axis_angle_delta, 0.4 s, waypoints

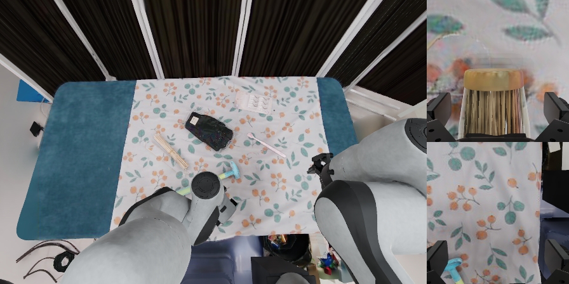R 321 -252 292, -5 1 -100, -100 1 5, 85. L 309 25 32, -5 -5 -100, -71 71 0, 82. Camera 242 34 859, 36 -2 -93, -2 -100 2

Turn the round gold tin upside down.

left position: 0.3 -0.3 0.0; rotation: -0.71 0.70 0.00 25.9; gripper: 8.2
